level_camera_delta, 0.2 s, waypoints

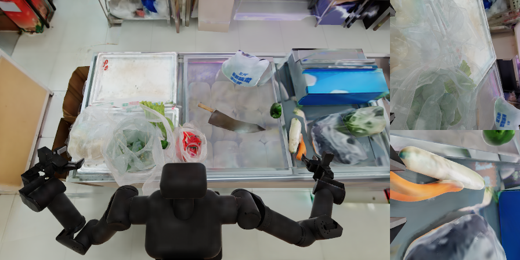R 711 1182 261, 9 68 73, 99 0 -13, 60. L -567 957 230, 41 59 70, 86 1 -51, 107. Camera 1267, 1 94 34, 100 -1 0

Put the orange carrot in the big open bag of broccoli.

R499500501500500500499
